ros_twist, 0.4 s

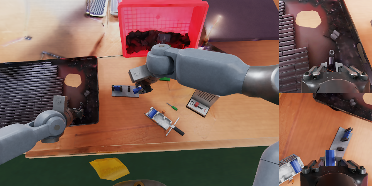R 540 -21 120, 13 24 -96, 92 33 21, 26. L 496 267 16, 49 -6 -87, -13 -99 0, 24. Camera 155 0 901, 43 -3 -90, -5 -100 1

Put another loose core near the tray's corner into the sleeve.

right_twist: {linear: {x: 0.000, y: 0.000, z: 0.000}, angular: {x: 0.00, y: 0.00, z: 0.00}}
right_gripper: {position: 0.000}
left_twist: {linear: {x: 0.000, y: 0.001, z: 0.000}, angular: {x: 0.00, y: 0.00, z: 0.02}}
left_gripper: {position: 0.000}
